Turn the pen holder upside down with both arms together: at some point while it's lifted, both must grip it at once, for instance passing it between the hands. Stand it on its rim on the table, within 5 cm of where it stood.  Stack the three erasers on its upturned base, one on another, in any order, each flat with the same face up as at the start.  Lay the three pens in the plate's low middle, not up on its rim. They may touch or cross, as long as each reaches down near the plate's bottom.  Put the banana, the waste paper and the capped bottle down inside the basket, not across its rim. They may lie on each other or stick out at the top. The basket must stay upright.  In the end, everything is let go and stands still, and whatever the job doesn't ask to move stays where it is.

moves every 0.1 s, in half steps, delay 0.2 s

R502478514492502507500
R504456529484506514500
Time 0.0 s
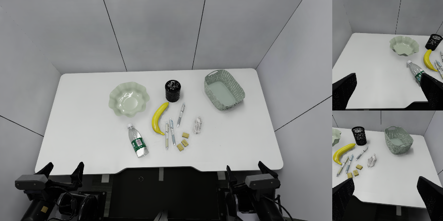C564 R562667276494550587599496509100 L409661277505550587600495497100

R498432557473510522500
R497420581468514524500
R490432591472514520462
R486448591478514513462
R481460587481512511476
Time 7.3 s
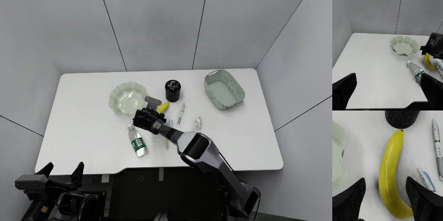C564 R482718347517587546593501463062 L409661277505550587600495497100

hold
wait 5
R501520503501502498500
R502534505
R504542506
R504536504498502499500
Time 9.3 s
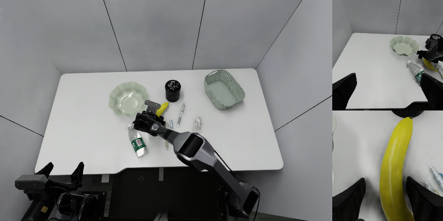C564 R481729348517587547593501463062 L409661277505550587600495497100

R512506499
R510506498
R512508499
R512506499
R512506499
R512506499
R512508499
R512506499
R509506500
R509504500
R509504500
R509504500
R509504500
R509504500
R509504500
R507504499
R504502500
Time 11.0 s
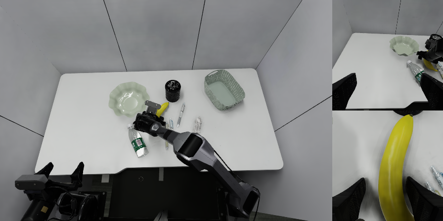C564 R481729348518587546593501463062 L409661277505550587600495497100

hold
hold
R502500501500502500494
R502500501500502500494
R502500501500502500488
R500500500500500500488
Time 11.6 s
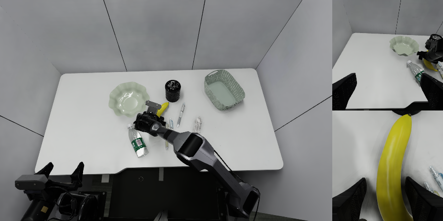C564 R482730348518587546593501462058 L409661277505550587600495497100

R500500500500500500488
R500500500500500500488
R500500500500500500488
R500500500500500500488
R500500500500500500488
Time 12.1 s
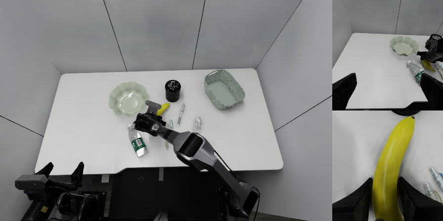C564 R482730348518587546593501462037 L409661277505550587600495497100

R500500500500500500488
R500500500500500500488
R500500500500500500494
R500500500500500500494
R500500500500500500494
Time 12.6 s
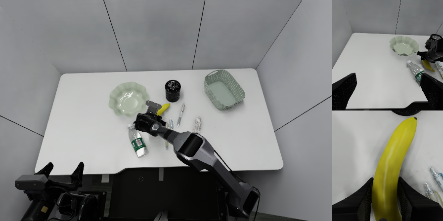C564 R482730348518587546593501462034 L409661277505550587600495497100

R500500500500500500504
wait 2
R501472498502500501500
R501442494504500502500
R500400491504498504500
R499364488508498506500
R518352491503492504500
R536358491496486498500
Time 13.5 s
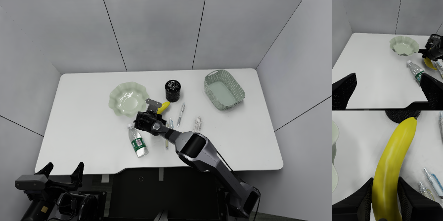C564 R482722348517586548592503462034 L409661277505550587600495497100

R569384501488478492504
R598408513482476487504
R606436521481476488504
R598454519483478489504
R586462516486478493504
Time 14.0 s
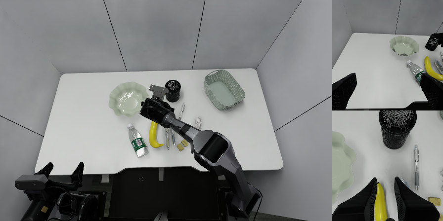C564 R495696352513588546597499475023 L409661277505550587600495497100

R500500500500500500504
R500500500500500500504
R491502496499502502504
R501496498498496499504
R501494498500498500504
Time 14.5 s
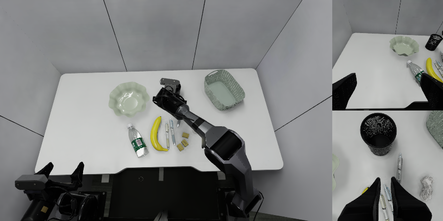C564 R503694354514589543598495479013 L409661277505550587600495497100

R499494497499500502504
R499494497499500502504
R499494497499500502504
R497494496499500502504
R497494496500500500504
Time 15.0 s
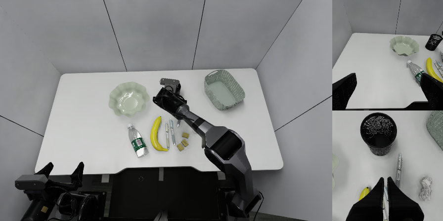C564 R503694354514589543598494480002 L409661277505550587600495497100

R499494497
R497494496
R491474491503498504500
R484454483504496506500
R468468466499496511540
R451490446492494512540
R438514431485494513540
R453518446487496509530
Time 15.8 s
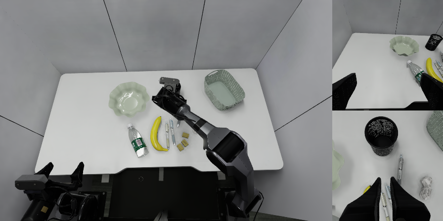C564 R500690351510589544598498481032 L409661277505550587600495497100

R456526449487496507517
R455536446486498506506
R448548438481496506500
R458540450484498505500
R459546453482496505500
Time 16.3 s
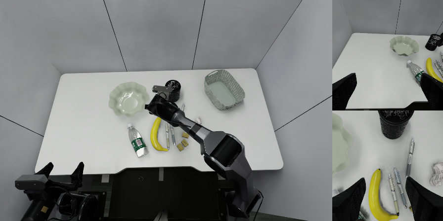C564 R493695342506593537599500484062 L409661277505550587600495497100

R457552452482498505500
R452558449481496506500
R457548456484496505500
R464546464487498504500
R470542471489498504500
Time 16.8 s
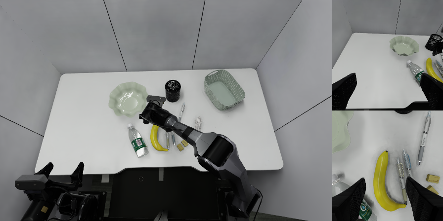C564 R486704333504596527599500485062 L409661277505550587600495497100

R472540475492498503500
R475534479492498503500
R478530480494498504500
R482526482494498504500
R481522484494498504500
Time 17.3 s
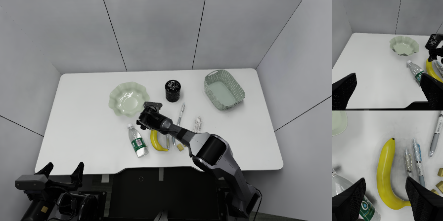C564 R482712329503598521599500486062 L409661277505550587600495497100

R482520482495498502500
R482520482
R481518484496498503500
R484514488
R487510489
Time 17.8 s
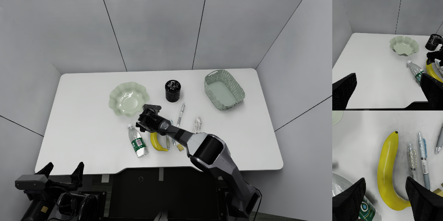C564 R480716327503598518599499487062 L409661277505550587600495497100

R489506490
R489506490
R489506490
R489506490
R489506490
R489504490
R489504490
R489504490
R489504490
R489504490
R490504493
R496504496
R496502498
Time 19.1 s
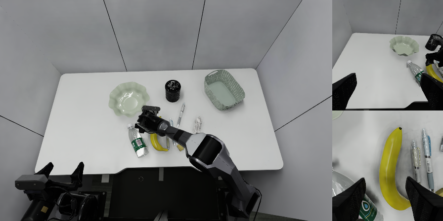C564 R479717326502598518599500488062 L409661277505550587600495497100

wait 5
R499520497497502501500
R501536498
R503544499498504499500
R504538500
R504530502
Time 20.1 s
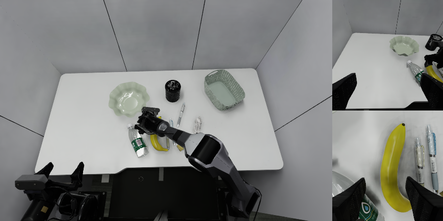C564 R479720326501599517599501487062 L409661277505550587600495497100

R503524504
R503522504
R505520503
R505516503
R504514504
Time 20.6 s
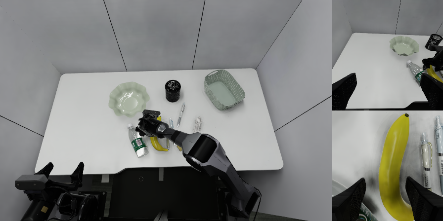C564 R479726325502599516599501486062 L409661277505550587600495497100

R504516504
R504514504
R506508505
R506504505
R506500505
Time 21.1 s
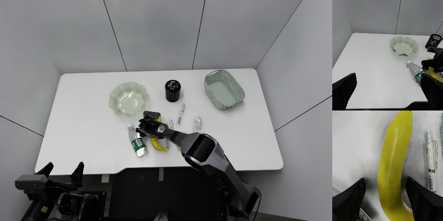C564 R478729325501599515599501485062 L409661277505550587600495497100

R506500505
R506500505
R506500505
R506500505
R506500505
R504500504
hold
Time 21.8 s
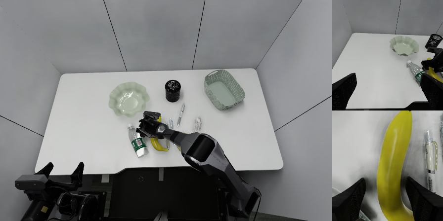C564 R479729325502599516599500486062 L409661277505550587600495497100

hold
R501500503500502500494
R501500503500502500494
R500500500500500500488
R500500500500500500488
R500500500500500500488
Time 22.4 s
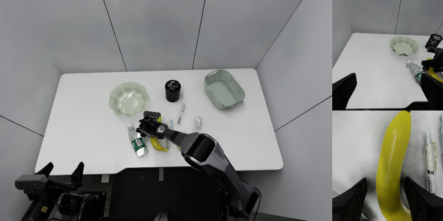C564 R479729325502599516599500485052 L409661277505550587600495497100

R501498503500500500488
R501500503500500500488
R502500501500500500488
R500500500500500500488
R500498500500500500488
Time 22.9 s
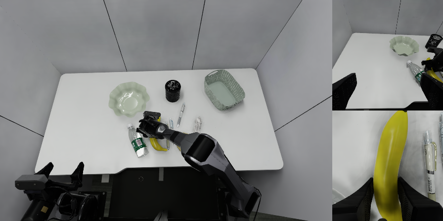C564 R479729325502599516599500485034 L409661277505550587600495497100

R500498500500500500488
R500500500500500500494
R500500500500500500494
R502500501500500500494
R502500501500500500504
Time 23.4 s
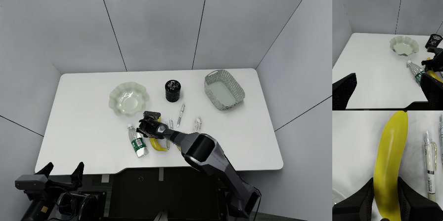C564 R479729325502599516599500485031 L409661277505550587600495497100

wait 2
R502470501
R504442502501500503500
R515402510502498505500
R527370518503496508500
R549366531504496509500
R566372542504496509500
R582390550504496509500
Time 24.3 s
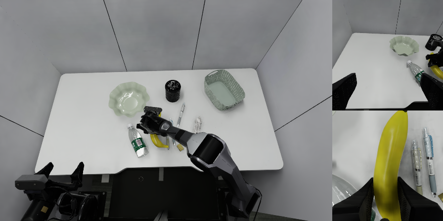C564 R481716328499598518599503487032 L409661277505550587600495497100

R594408553504494509500
R590430549504494506500
R581446543504494506500
R573454538504496506500
R547466523502496505500
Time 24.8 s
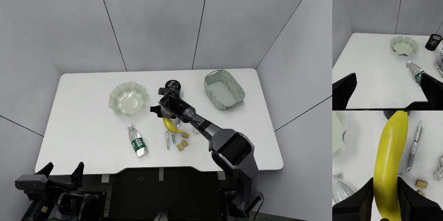C564 R500697341493597524599510490032 L409661277505550587600495497100

R546468525503496504500
R554470531504496504500
R562466537506496505500
R548470529506498505500
R548472533508496506500
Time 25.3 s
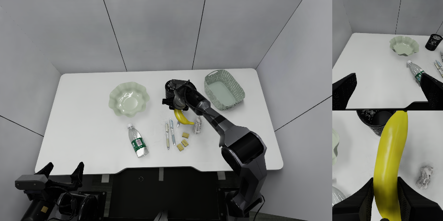C564 R510693347492597525599511492032 L409661277505550587600495497100

R551474537508496506500
R560472545510494507500
R545474536508498506500
R546472538511496505500
R549470545514496507500
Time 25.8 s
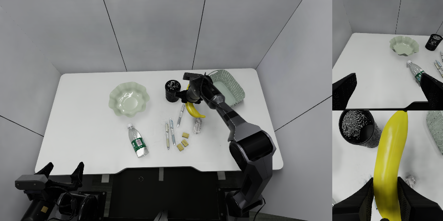C564 R523692354491596527599512493032 L409661277505550587600495497100

R556470553517496506500
R543472544514498507500
R545474545513498504500
R549478549513496504500
R559484556514496503500
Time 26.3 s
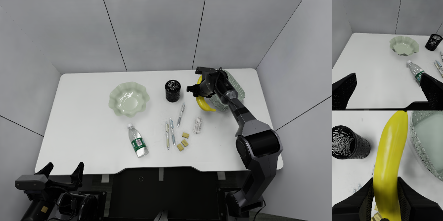C564 R536690362489594532599513495032 L409661277505550587600495497100

R545488545512498504500
R546494543512498504500
R552494548513496502500
R559496556514496503500
R545494545513498502500
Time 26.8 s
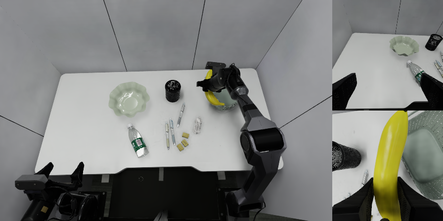C564 R546690369489592537599513497032 L409661277505550587600495497100

R547498546514498503500
R549504549515498501500
R556508557518496500500
R545504545513498500500
R539518539513498500500
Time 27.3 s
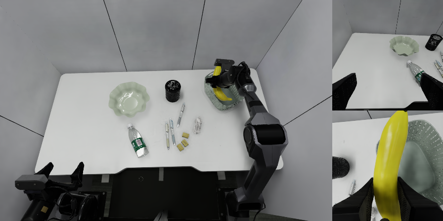C564 R559694378489590543599512500032 L409661277505550587600495497100

R534534539513498500500
R533546541513498500500
R524564528508500502500
R512566517
R502560510
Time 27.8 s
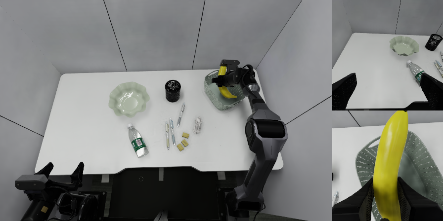C564 R567703384490587548599511501032 L409661277505550587600495497100

R497548510
R497532510505500503500
R497524510505500503500
R498518508
R498516508
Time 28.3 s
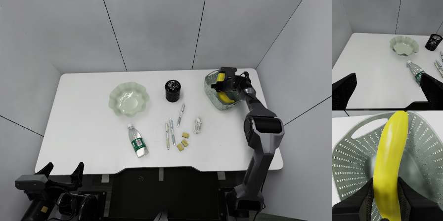C564 R567714384489587547599511502032 L409661277505550587600495497100

R501514507
R501512507
R501512507
R501512507
R501506507
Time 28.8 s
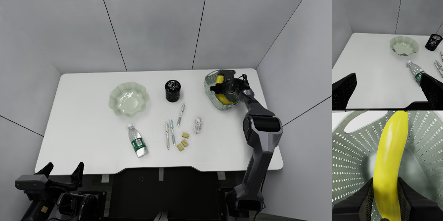C564 R567719384489587548599511502032 L409661277505550587600495497100

R501500507
R501496507
R501494507
R501494507
R501494507
R501494507
R501494507
R501494507
R501494507
R499496506
